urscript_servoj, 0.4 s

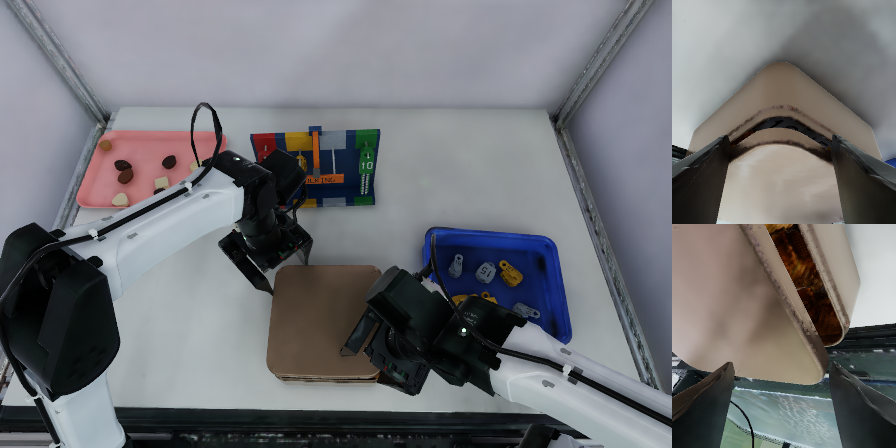R joints 49 73 46 -42 -3 81, 145 -69 106, 19 32 -93, -47 -80 -37, 65. L joints -33 116 91 -66 1 -76, 297 73 86, 0 -1 -100, 69 -72 1, 73. Camera 27 -23 737, 49 1 -87, 1 -100 0
servoj([0.8595, 1.2790, 0.8093, -0.7310, -0.0596, 1.4186]) # right
rq_move(71) # right
servoj([-0.5775, 2.0244, 1.5901, -1.1456, 0.0132, -1.3271]) # left
rq_move(48) # left

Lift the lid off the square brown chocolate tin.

servoj([0.8790, 1.2924, 0.8672, -0.6609, -0.0487, 1.4565]) # right
rq_move(75) # right
servoj([-0.5728, 1.9812, 1.6186, -1.2079, 0.0883, -1.3067]) # left
rq_move(59) # left
